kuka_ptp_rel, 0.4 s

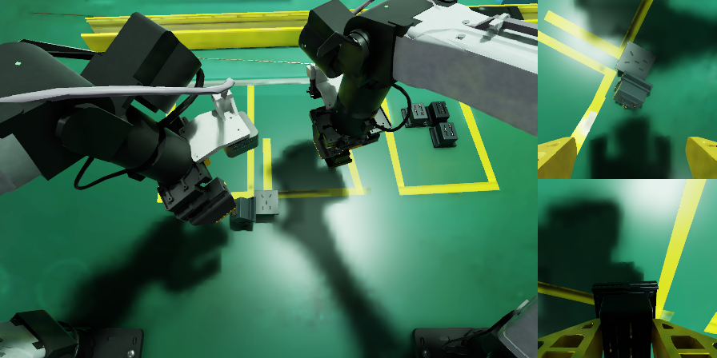R joints 34 112 91 -67 2 15, 313 -103 92, 3 0 -100, 33 -95 1, 28. L joints -36 82 67 -57 15 21, 225 91 154, 9 -38 -92, -87 -48 12, 69. Camera 52 13 563, 39 0 -92, 0 -100 0

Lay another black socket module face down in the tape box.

R: PTP_REL {A1 -7.16, A2 -2.60, A3 -3.96, A4 0.95, A5 -0.35, A6 -3.52}
R: GRIP(0.0)
L: PTP_REL {A1 -4.41, A2 7.64, A3 8.70, A4 -5.42, A5 -3.97, A6 1.89}
L: GRIP(70.0)
